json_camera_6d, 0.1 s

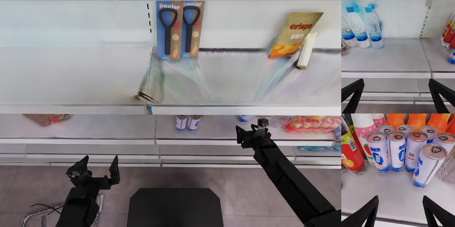R 327 61 666, -9 -53 84, 100 -9 5, 67. L -239 158 524, -1 -63 78, 100 0 1, 99. Base. Camera 717, 0 -51 -86
{"right": {"position": [0.327, 0.061, 0.666], "rotation": [-0.047, -0.841, -0.538, 0.995, -0.086, 0.047], "gripper": 0.067}, "left": {"position": [-0.239, 0.158, 0.524], "rotation": [0.003, -0.776, -0.630, 1.000, -0.001, 0.007], "gripper": 0.099}, "base": [0.000, 0.000, 0.000]}

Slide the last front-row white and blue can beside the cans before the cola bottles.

{"right": {"position": [0.356, 0.060, 0.661], "rotation": [-0.027, -0.839, -0.544, 0.999, -0.037, 0.007], "gripper": 0.068}, "left": {"position": [-0.239, 0.158, 0.524], "rotation": [0.005, -0.777, -0.629, 1.000, 0.000, 0.008], "gripper": 0.099}, "base": [0.000, 0.000, 0.000]}
